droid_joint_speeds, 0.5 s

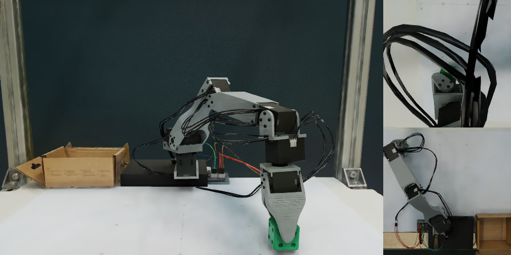R joints -29 50 -40 76 -117, 180 96 25, 9 4 -99, -100 -3 -9, 25. Camera 506 10 167, -99 0 -14, 0 100 0

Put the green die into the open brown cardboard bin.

[0.40, -1.04, 1.11, -0.23, 0.44, 0.87]
